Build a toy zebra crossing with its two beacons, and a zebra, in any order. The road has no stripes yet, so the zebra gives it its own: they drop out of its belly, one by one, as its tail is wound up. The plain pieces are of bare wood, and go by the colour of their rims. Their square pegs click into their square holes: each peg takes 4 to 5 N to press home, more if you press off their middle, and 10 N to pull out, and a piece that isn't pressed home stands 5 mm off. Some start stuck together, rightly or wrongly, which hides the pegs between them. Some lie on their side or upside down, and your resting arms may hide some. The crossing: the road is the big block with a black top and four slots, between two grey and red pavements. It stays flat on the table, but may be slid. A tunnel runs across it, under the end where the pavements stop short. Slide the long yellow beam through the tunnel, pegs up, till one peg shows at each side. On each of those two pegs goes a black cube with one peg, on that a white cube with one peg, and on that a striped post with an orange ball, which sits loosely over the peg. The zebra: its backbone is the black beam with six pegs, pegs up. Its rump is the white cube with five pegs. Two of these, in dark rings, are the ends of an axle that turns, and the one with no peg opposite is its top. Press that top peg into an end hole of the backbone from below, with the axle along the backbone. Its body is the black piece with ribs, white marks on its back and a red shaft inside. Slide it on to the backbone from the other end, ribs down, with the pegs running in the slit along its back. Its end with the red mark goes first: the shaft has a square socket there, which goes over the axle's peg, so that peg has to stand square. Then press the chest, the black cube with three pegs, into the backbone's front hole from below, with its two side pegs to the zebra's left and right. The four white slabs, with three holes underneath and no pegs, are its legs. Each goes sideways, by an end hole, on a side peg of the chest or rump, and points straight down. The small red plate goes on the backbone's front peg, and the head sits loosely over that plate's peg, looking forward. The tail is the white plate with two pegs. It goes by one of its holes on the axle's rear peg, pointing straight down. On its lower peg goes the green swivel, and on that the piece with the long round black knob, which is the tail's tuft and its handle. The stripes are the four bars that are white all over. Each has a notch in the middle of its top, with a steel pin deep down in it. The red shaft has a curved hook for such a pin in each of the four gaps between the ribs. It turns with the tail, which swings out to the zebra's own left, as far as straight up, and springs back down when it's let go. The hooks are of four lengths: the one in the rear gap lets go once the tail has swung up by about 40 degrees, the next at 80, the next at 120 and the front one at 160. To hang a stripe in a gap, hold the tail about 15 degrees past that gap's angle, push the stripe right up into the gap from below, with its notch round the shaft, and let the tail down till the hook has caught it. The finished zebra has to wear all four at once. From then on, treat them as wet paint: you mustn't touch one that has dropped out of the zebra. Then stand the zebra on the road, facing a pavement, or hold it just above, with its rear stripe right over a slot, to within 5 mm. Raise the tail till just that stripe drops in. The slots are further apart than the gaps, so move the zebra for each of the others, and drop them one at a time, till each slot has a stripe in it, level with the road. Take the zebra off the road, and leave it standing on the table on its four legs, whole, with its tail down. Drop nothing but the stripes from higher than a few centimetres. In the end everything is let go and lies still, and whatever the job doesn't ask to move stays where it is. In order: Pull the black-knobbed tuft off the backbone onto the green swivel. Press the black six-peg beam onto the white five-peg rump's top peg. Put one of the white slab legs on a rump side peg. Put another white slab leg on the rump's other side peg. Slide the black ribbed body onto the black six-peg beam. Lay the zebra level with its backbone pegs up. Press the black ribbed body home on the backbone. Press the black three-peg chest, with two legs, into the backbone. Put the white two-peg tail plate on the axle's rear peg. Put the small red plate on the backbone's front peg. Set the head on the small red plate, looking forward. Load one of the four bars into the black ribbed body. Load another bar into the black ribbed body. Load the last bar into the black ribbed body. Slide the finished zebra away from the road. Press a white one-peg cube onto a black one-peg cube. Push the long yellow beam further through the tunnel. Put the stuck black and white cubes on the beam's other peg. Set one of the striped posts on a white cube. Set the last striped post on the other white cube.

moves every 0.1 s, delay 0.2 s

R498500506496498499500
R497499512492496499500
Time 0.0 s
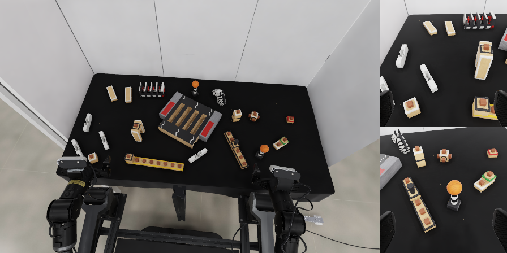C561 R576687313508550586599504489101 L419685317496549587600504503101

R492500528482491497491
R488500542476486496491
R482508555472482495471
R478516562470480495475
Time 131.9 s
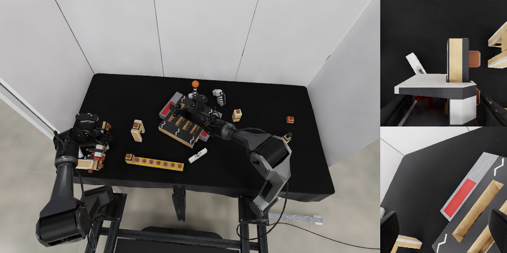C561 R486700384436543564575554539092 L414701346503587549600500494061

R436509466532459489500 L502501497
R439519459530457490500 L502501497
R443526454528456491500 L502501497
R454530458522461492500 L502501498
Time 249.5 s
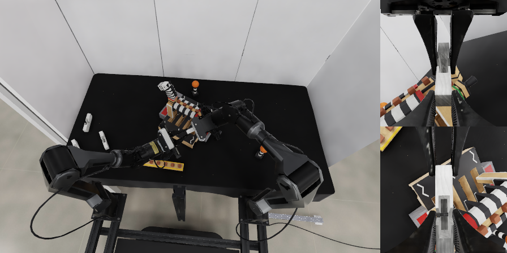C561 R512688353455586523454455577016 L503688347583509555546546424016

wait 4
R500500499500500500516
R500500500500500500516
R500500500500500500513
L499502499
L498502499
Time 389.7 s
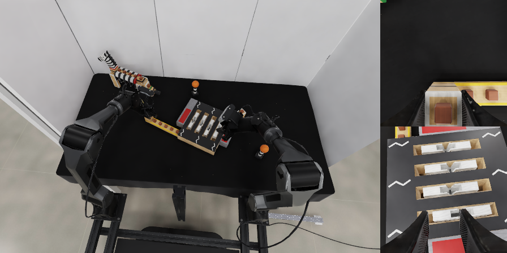C561 R536708365446577534553500585032 L457718386516593534589502454031

L523503487499504499490
L520503488499504499490
L518502490499504499490
L517502491499504500490
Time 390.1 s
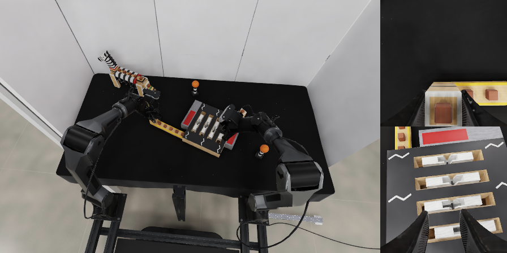C561 R536708365446577534553500585032 L461718384516593534589501455031

L516502492499505500490
L515502492499505499490
L514502492499505499490
L514503493499505499490
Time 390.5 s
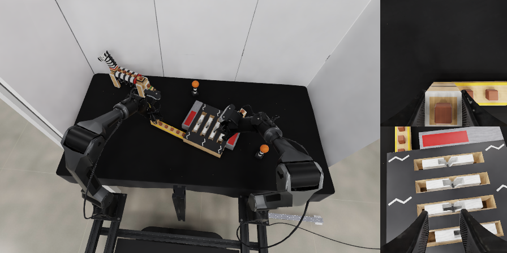C561 R536708365446577534553500585032 L462718383515593534589502455031

L514503493499505499490
L514502493499505499490
L512502493499504499490
L509502494499504500490
L504502497
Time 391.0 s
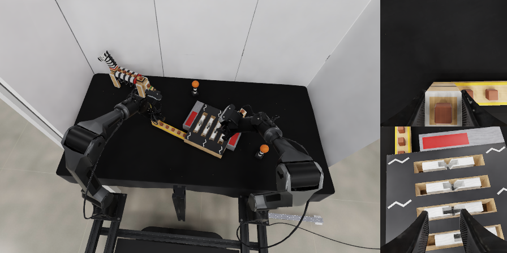C561 R536708365446577534553500585032 L464718382517593533588501453031

L500502499
L498502500
L498501500
L498501500
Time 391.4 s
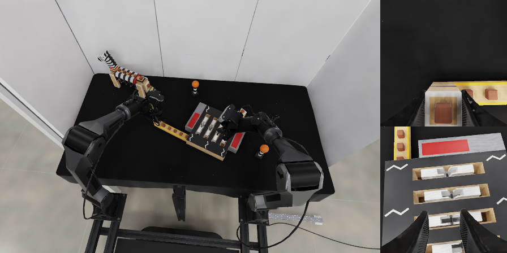C561 R536708365446577534553500585032 L466718381518593533588500452031

L498501500
L498501500
L498501500
L498501500
L498501500
L498501500
L498501499500500500490
L498501499
L498501498500499500514
L498501497500498500508
L498501497500498499506
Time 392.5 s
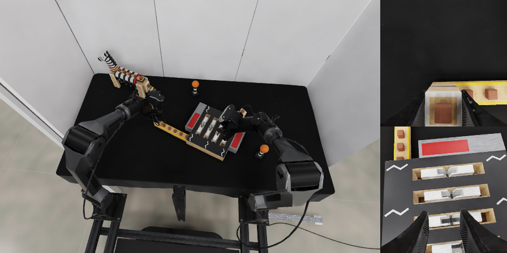C561 R536708365446577534553500585032 L466718381518593533587500451032

L496499500499492497500
L497498501499489496500
L501497501499489496500
L505497499499489496500
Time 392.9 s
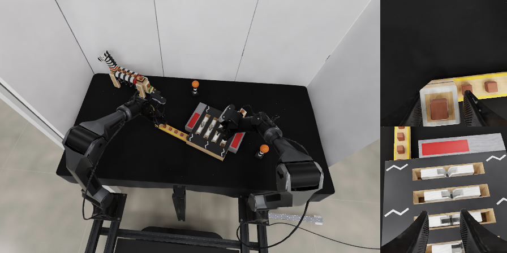C561 R536708365446577534553500585032 L467719379518593531583503444039

L507497498499488496500
L507497498500487496500
L507497498500487496500
L508497499500488496500
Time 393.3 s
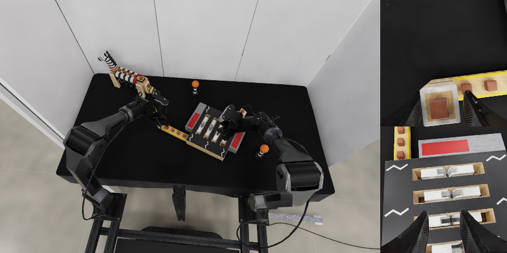C561 R536708365446577534553500585032 L471719377519593530582502443039

L508497499500488496500
L508497499500488496500
L508498499500488496500
L506498500499488496500
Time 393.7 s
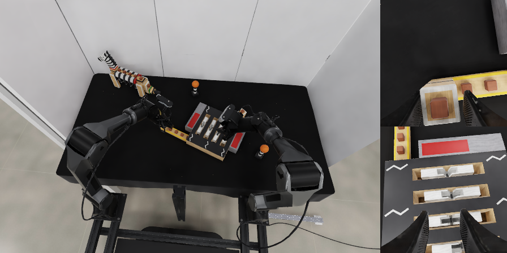C561 R536708365446577534553500585032 L475719375519593531582502443039

L505498501499487496500
L502498504499487496500
L500498505500488496500
L498499507500488496500
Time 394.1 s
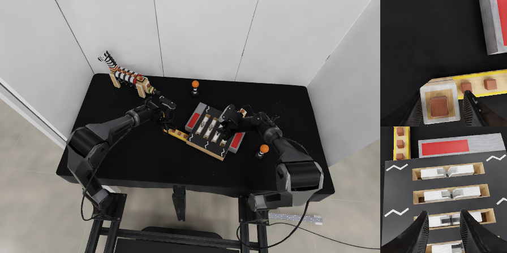C561 R536708365446577534553500585032 L479719373518593531583502444039

L497499507500488496500
L496499507500488496500
L496499507500488496500
L496499507500488496500
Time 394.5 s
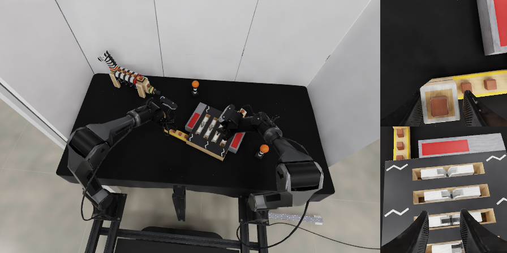C561 R536708365446577534553500585032 L479719373518593531583503444039

L496499507500489496500
L497499506500491496500
L498499505500493497500
L499500503500495498500
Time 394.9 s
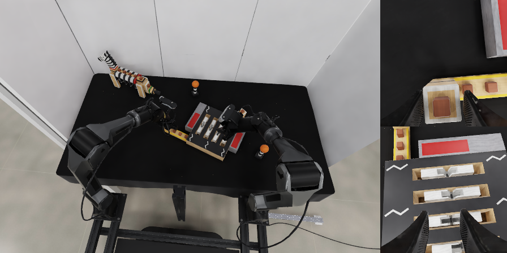C561 R536708365446577534553500585032 L479719373518593532586501449039

hold
hold
hold
hold
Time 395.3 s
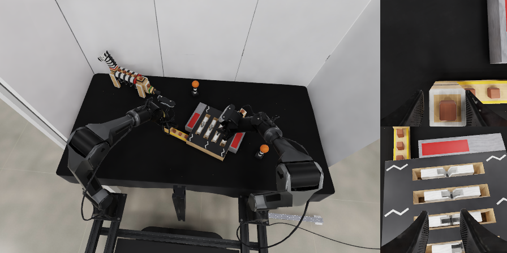C561 R536708365446577534553500585032 L478719374518593533588500453039

hold
R501501498500496496500 L502500499
R502502497500492492500 L504500497
R506506496500483483500 L509500495
R511510495500476475500 L515500492
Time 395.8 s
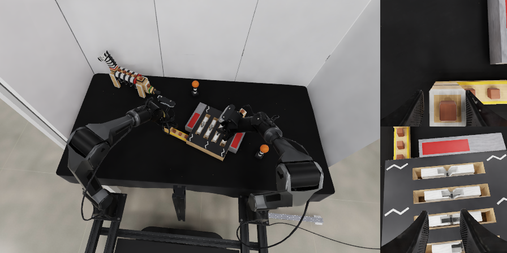C561 R537709364447578533550498587032 L478719374518593533588500453039

R519516498500472468506 L519500491
R526520500500470464506 L521499490
R532519508501470461509 L521499489
R535517513502471460506 L522499488
